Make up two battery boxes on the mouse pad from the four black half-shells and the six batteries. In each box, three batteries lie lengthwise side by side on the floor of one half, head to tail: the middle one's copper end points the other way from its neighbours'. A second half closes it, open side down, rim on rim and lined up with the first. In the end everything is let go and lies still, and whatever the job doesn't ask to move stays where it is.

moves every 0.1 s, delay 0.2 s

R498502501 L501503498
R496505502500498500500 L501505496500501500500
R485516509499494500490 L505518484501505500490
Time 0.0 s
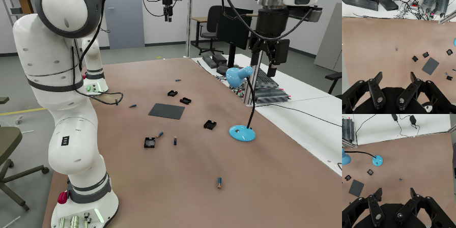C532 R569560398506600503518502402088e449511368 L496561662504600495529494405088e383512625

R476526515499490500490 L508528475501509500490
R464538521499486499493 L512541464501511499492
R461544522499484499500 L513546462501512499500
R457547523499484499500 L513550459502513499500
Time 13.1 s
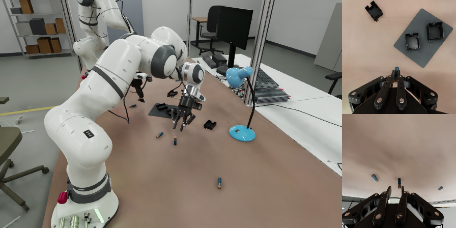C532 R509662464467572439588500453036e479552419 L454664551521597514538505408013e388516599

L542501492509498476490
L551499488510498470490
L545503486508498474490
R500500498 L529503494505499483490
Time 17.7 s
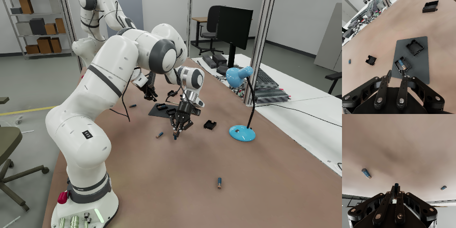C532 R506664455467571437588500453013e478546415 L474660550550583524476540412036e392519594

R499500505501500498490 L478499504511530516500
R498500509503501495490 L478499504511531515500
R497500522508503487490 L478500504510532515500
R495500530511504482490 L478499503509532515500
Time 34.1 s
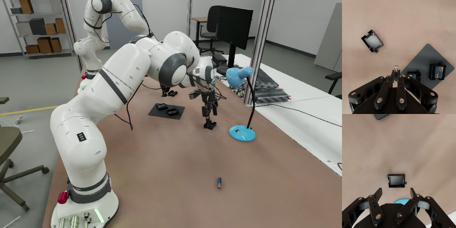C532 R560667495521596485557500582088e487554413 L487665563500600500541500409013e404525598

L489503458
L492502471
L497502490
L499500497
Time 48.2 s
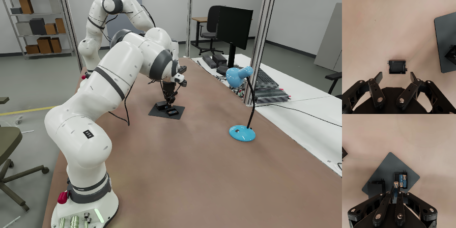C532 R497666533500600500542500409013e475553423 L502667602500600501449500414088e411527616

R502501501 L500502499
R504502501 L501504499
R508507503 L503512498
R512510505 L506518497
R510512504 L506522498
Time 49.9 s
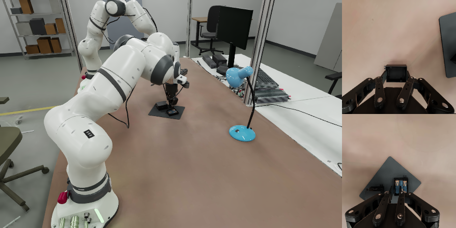C532 R501667534499600499542500409022e477556424 L504669601500600500450500413063e413529616

R509478465497517518500 L498470475481490506490
R513473454496524524540 L497469464476488506490
R513470452496528525540 L497467461474486507490
R511468454496528525540 L498466457472486507490
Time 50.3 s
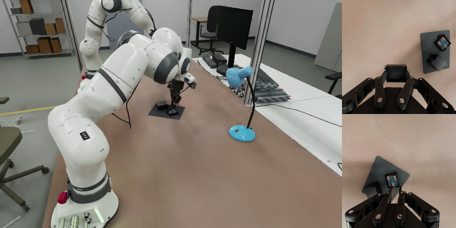C532 R506658521474597497518502402025e483552416 L502656592494597475464475410063e408525619

R509469457495528524540 L499466455472486506490
R506469467498528522534 L501466451471486504490
R507469474501529519525 L501465447471486503490
R502469485506531516516 L502465443470485501490
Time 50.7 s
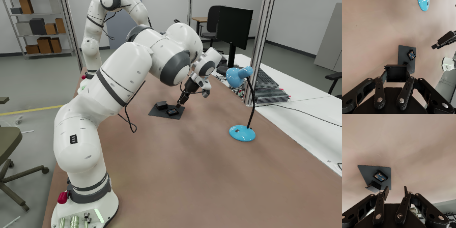C532 R511644503443581510476495403061e489545400 L502642573496579438487438422063e406524623

R499469494511532514507 L504465441469485499490
R496470506517533513500 L505465436468485497490
R495470512522534512500 L507464435467486497490
R495470518526534515500 L508467439468488497490
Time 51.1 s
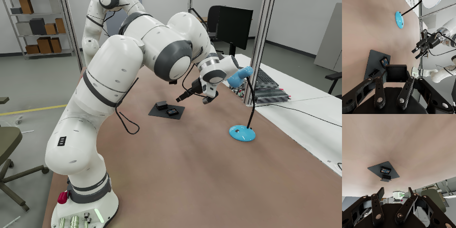C532 R513630501439563549436497423078e488534385 L504627548512544411501410456063e406524625

R493473519527529516500 L509470445470490497490
R497482513519519511500 L506483471483494498490
R499486512518515510500 L505489483491496497490
R498481517522515513500 L506488487492497497490
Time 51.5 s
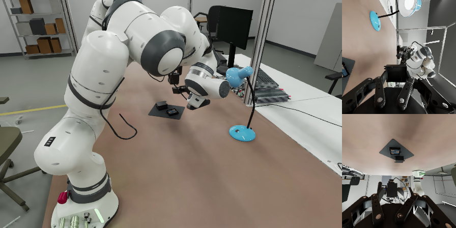C532 R511619508457528586411502455078e486530374 L505617526526507404503400493063e411527625

R497486516520513510500 L503491486493498498490
R498499508512508504500 L503499495
R500497505504503500500 L504496503
R499498503 L502496501
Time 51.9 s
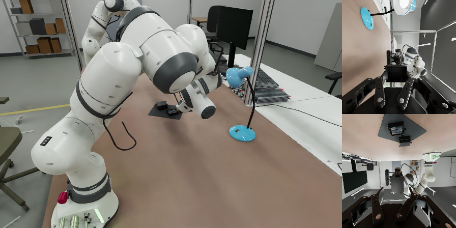C532 R510614514469500595405499469078e492535369 L507615522529501404501400499063e413530626

R500503499 L500498499
R500502499 L501498499
R500502499 L501498500
hold
hold
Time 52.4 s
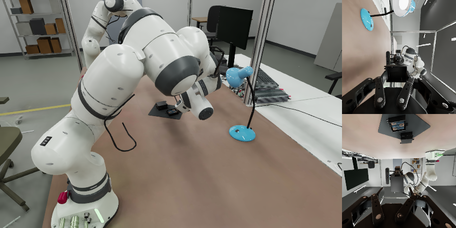C532 R510613515470499595405500470078e493536369 L507614523529501404500400500063e413530626

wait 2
R500500501
R500501503 L500501500
R498500509
R497500515
R495500520
R495501521
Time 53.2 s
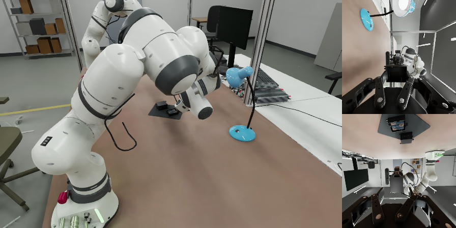C532 R509613517470500595405500470078e493536371 L507614523529500404500400500063e414530626

R496500519
R497500517
R499500511500501500460
R500501506500501500460
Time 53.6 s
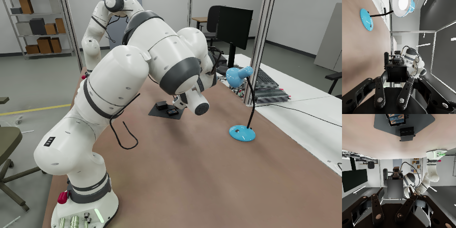C532 R506613525470500595405500470078e494538375 L507614523529500404500400500063e414530626

R501501502500501500460
R501500501501500500460
R500500501501500500460 L500500500500499500525
R499500501501499500460 L500499501500499500525
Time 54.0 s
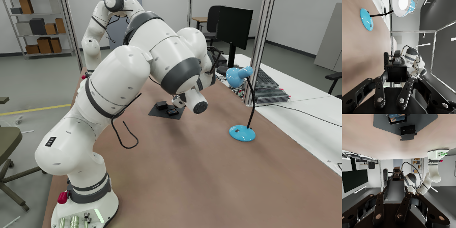C532 R507613526471500596404499471052e494539376 L507614523529500404500400500063e413530626

R499500501500499500460 L500499502500500500525
R500500501500500500460 L499500503500500500519
L496500513500500500510
L493500521
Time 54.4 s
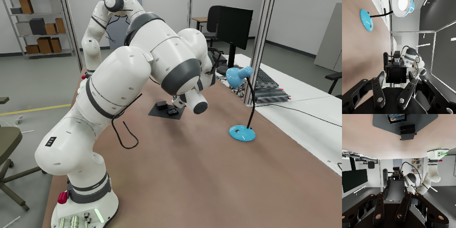C532 R506613526471499596404499471052e495539377 L507614523529500404500400500087e412529627

R499506500497500493490 L488499535
R498510501494500488490 L485499543
R495518502489498478490 L482498553
R493524503485496470490 L481497558
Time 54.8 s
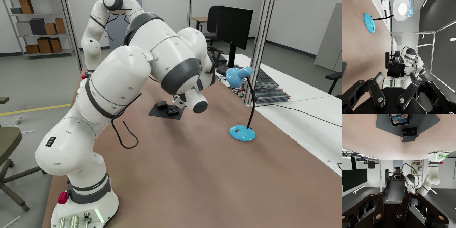C532 R506616526471506596405507471052e492537379 L503614536530500404500400499088e408526629

R494530503482493467490 L481497556
R494530503481490466490 L482497552
R495533502481487467490 L487498536
R495533502481485468490 L491498523
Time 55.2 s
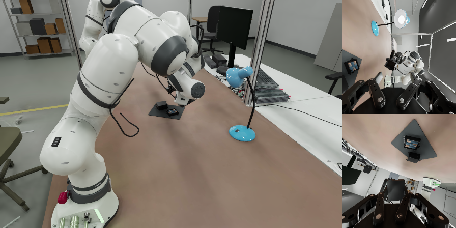C532 R503627527473541587421542456052e483531387 L496613559530500404500400500088e400522633

R495533502480481470490 L496500507
R496532501478480471490 L498500502
R496532500477478473490
R497532500476476474490
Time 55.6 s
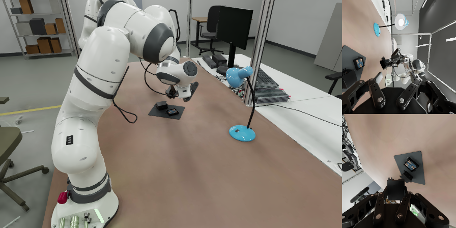C532 R500641528479573565460554426052e473530399 L494613565529500404500400500088e398520634

R497533500475473478490
R500532500475473480490
R501530502476474484490
R499527502477474486490
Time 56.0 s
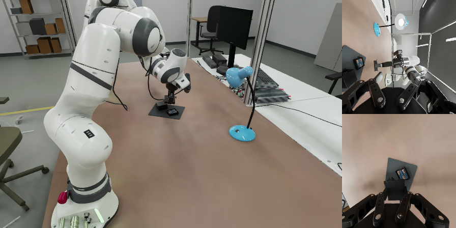C532 R498654528490595529511531405052e464534413 L494613565529500404500400500088e398520634

R500519501482481491490
R502512502487488495490
R503505499494494498490
R503501500498498499490
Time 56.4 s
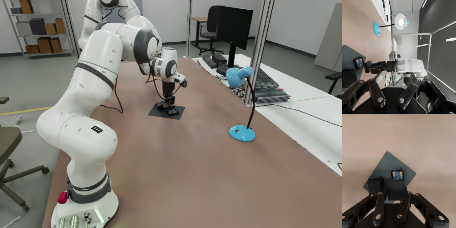C532 R496663528499600502542502409052e462543424 L494613565529500404500400500088e398520634

hold
hold
hold
hold
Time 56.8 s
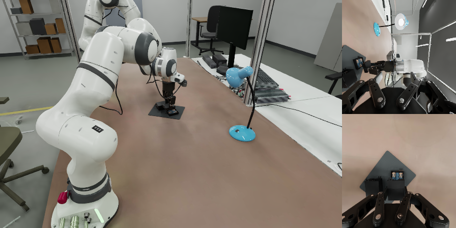C532 R497664528500600501543500410052e462546426 L494613565529500404500400500088e398520634

R501500500
R503501501
R508505504
R512509507
R513513507
R510513506
R505511503
R502510502
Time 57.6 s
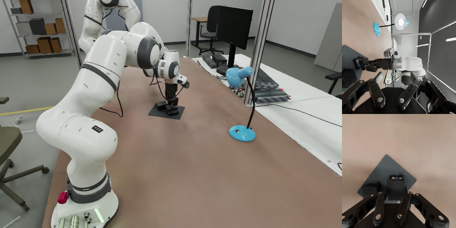C532 R502668531500600501543501410052e464549428 L494613565529500404500400500088e398520634

R501506500
R501503502
hold
hold
